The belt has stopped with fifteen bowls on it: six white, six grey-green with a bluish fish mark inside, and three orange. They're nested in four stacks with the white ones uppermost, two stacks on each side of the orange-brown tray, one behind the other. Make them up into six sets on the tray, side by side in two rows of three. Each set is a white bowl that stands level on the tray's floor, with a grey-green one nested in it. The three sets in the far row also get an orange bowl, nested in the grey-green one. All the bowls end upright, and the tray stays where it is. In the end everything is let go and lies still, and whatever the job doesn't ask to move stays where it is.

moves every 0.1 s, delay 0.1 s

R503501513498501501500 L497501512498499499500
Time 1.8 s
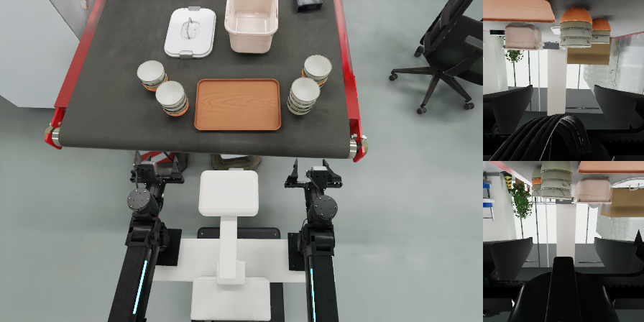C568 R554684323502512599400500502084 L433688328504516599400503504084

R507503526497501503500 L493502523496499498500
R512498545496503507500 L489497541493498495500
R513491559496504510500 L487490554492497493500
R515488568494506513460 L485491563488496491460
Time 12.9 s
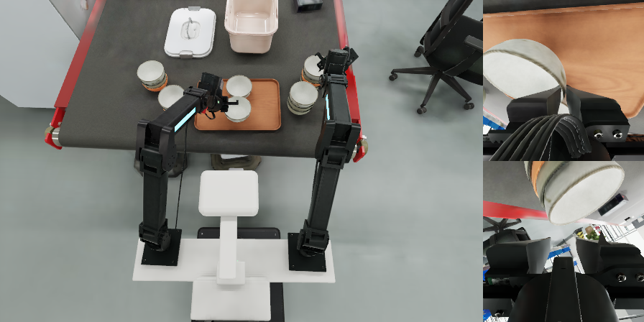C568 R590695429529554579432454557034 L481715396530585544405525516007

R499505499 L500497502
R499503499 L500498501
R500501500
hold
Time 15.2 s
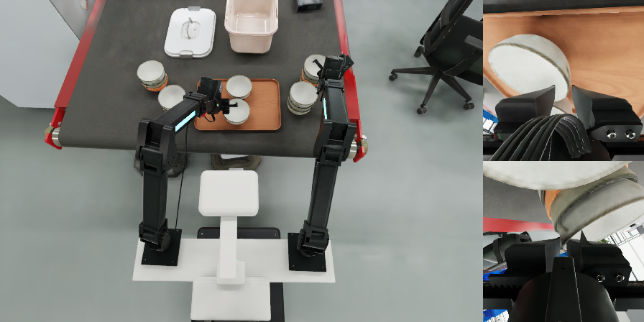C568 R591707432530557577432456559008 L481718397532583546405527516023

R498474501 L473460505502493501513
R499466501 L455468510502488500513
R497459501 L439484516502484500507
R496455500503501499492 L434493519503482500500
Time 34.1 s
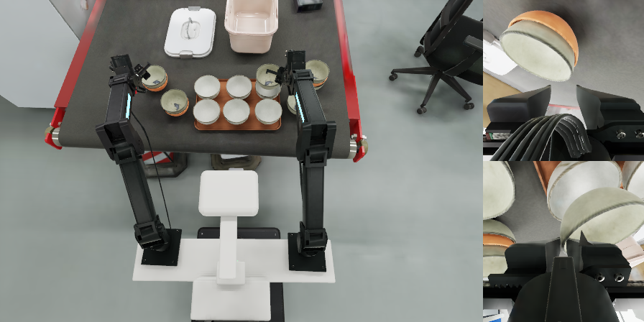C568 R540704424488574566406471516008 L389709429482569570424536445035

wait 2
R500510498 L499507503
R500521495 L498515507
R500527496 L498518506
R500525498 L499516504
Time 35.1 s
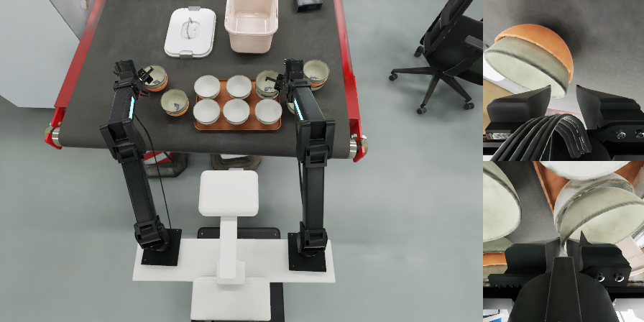C568 R541713423488573567406470516009 L389717430482570569424536445028

R499506498499500500513 L499500501501500501479
R500510496 L500498502501500500492
R500505495496500499500 L500498502501501500492
R501498494496500499500 L500498501501501500492
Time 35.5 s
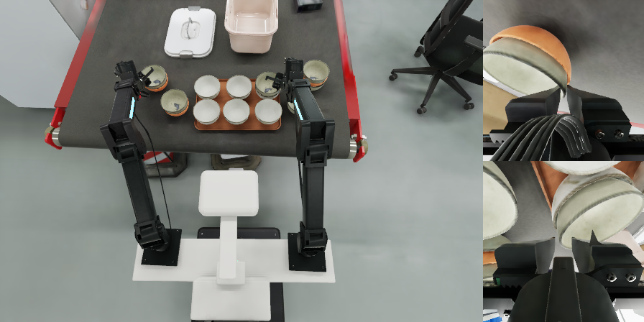C568 R540712424488572568406469516023 L389718431482570569424535445009

R501491495 L500487501
R501487495 L499477500
R507480497499503500512 L500466500
R513477498500506500512 L500457502
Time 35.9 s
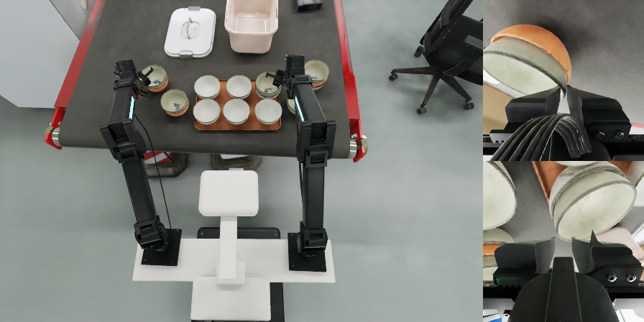C568 R540707423488573568406469516025 L389717430482571568424534444009

R528483499501511501507 L503442503505503501492
R539489501502514501500 L506433501506506502492
R546499502502517501500 L530438498505512501492
R548506503503518501500 L551447497503515501492
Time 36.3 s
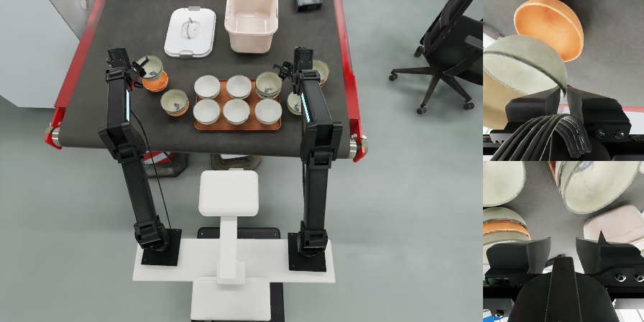C568 R550698424495569572410466526034 L390701430484570570422534448009

R547510503503519501500 L571466497501519500492
R544510504504518502500 L579482496500520500492
R545510504504518502500 L576489494501520500492
R547514504503518502500 L570486496504518501492
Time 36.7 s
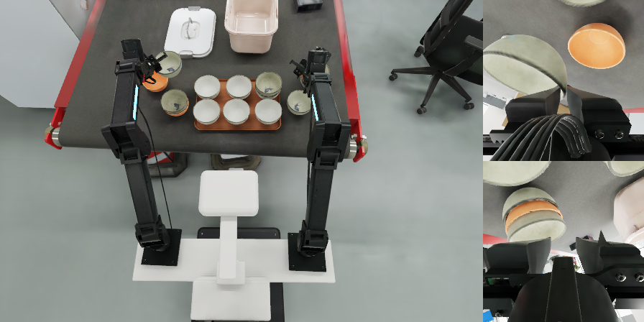C568 R567698427510564576418461543034 L415693427500572570412533466009

R545516502501516501500 L567489498506517500492
R543514503501514501500 L568496499507516500492
R536510503501510500500 L555509499506512500492
R531510501500507500500 L542516500505509499492
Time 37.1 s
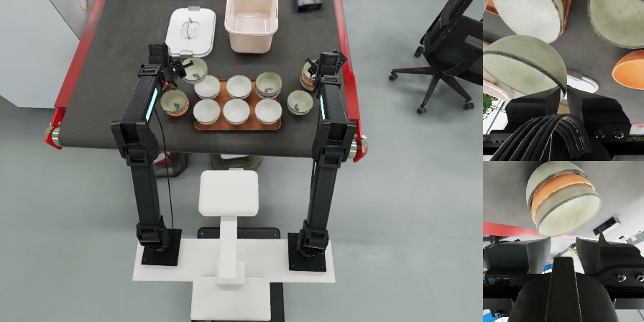C568 R581701428522561576428458555034 L437696425512571569407532483009

R517510499499503500500 L520503503505504499492
R507509498 L505489506505501499492
R500508499 L500485507505500499492
R499509498 L500487505504500499492
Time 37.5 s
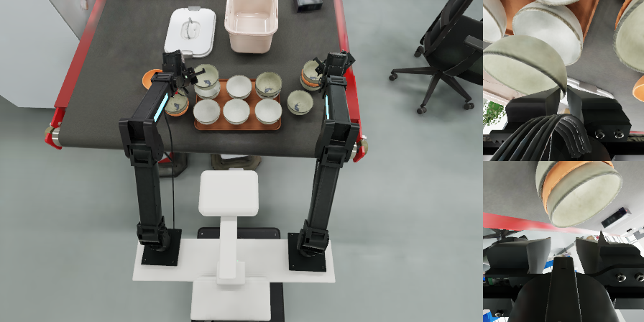C568 R589702429526560576431456558034 L448703424517571569406532491009

R499509498 L501489504504500499492
R500507498 L501489504504500499492
R500506498 L501491503
R500504498 L501493500
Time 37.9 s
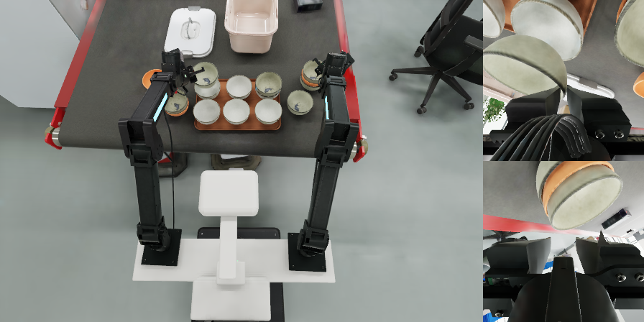C568 R589703429526560575431457558034 L448701425517569571406532491009

R501503499 L501494500
L501495500
L501498500
hold
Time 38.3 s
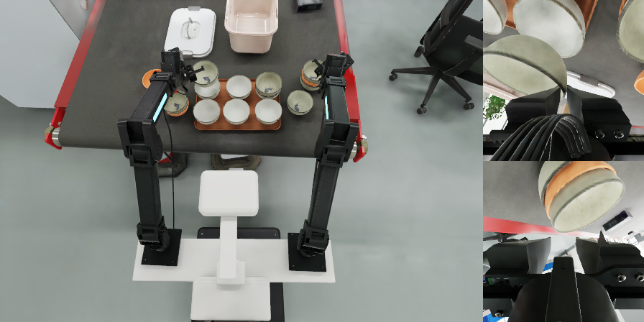C568 R589704428526561575431457558034 L448700425517568571406533491009

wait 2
R502507504 L500511500498500501492
R503515509499500499500 L500522499496500501492
R503518508 L500530499495500502492
R502517504 L499537499493500502492
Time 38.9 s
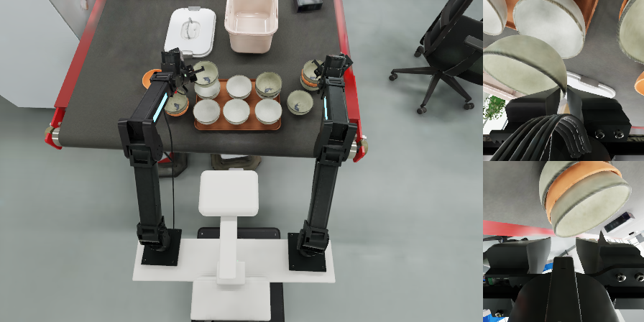C568 R589708430526562574431458559034 L448701425517569571406533491009

R501509502 L499534499494500502492
R501504503 L498528499496500502492
R501501502502500499465 L498520500
R501501501501500499465 L498518501
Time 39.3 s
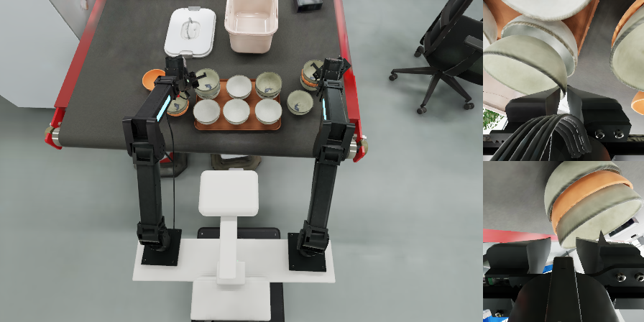C568 R590712431526562574431458559027 L448710424517572567406532490009

R500500501501500499479 L498516500499500502516
R498498502501499500492 L498513499499500501516
R498497502501499500492 L498511499498500501512
R498497502501499500492 L498513496496500502500
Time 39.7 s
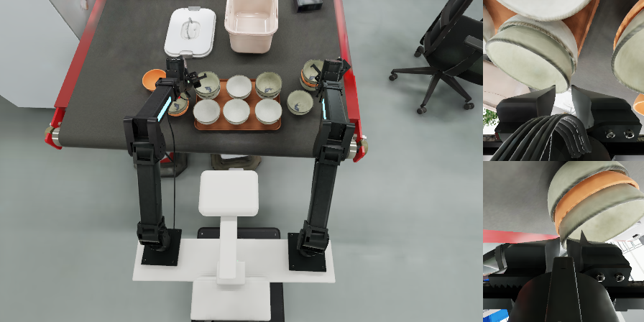C568 R590713431527562574431459560008 L448711426517570569406532491022

R499487501 L497508495496499502500
R499477501 L497503495496499502500
R499466501 L497495496497500502500
R500456503 L496488497
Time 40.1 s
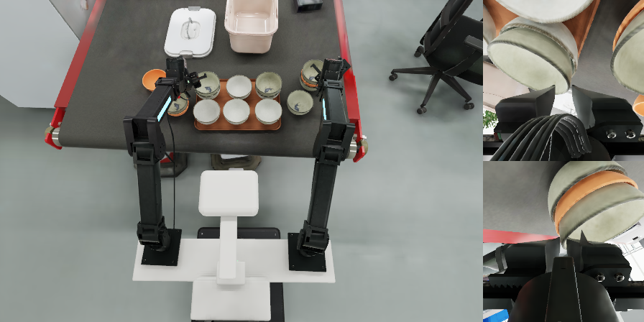C568 R590713430527563573431460560008 L448711425518571568406532490023

R497442502504500500492 L494482495497499501513
R495435501504499499492 L491479493497498501513
R473441497503499499492 L480484485495496501507
R453452493502498499492 L472491479494495501500
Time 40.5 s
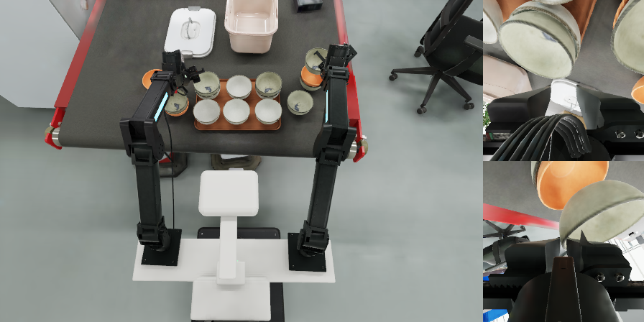C568 R588694430527562574430460559008 L447703424517572567406532489035

R434473490 L466503474493494501500
R429485490501498501492 L465512473493493501500
R433488490502499500492 L467517474493494500500
R439486491504501499492 L469516476494494500500
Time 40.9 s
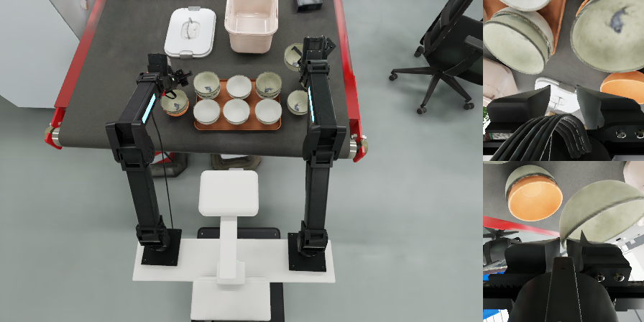C568 R566687427524564573427462557008 L436701417512576564407531481035

R439484491505501499492 L468515476494494500500
R437483492505501499492 L468515476494494500500
R437485491504501500492 L470515477495495500500
R438486490503501500492 L472515478495496500500
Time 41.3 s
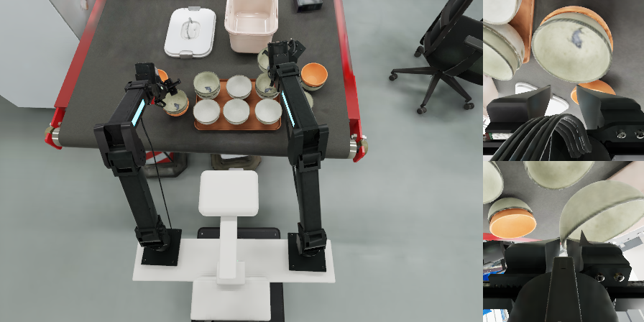C568 R540686423523563574424464554008 L424706408508580560409530472035

R440497490503502500492 L477512481497498501500
R441507490502502499492 L480510483
R456520493 L489506490
R472528495 L495504496
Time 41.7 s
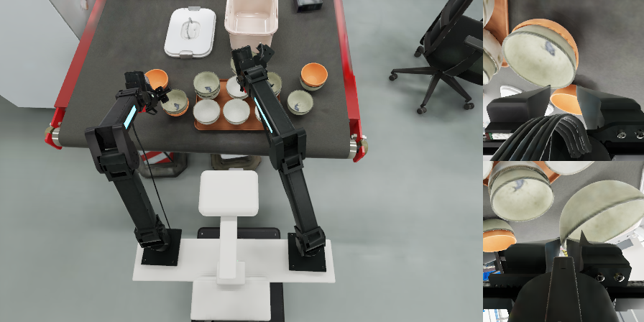C568 R511687419521562576422464551008 L415710401506581558410529467035

R492515500503503501492 L500503498
R505500504504504501492 L500503497
R507488506505504501492 L500503497
R506486505505504501492 L500503497
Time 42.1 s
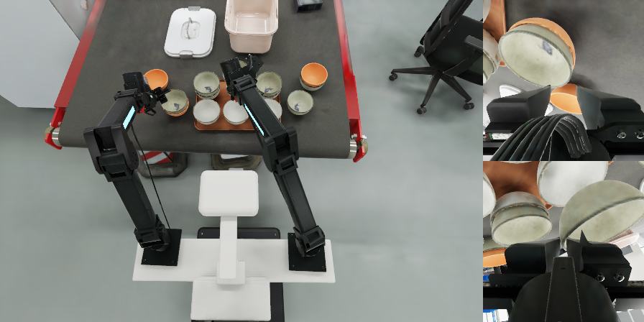C568 R506696417522563574422466552008 L414710401506581558410529468035

R502487503504502501492 L500503497
R502489503503502501492 L500503497
R502490502503502501492 L500502498
R502493501
